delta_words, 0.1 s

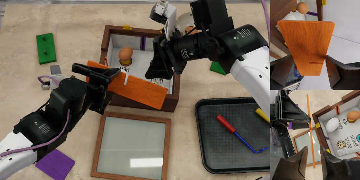R 41 599 316, -82 56 13, 40 40 82, 29. L -68 660 308, 33 49 81, 21 -87 44, 75. Camera 855, 0 92 40, 100 0 0

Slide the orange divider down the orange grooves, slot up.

R left 13 up 6 away 1 tipaway 1 ccw 3 tipleft 3 open 1 L right 6 up 20 away 5 tipaway 3 tipright 4 close 11
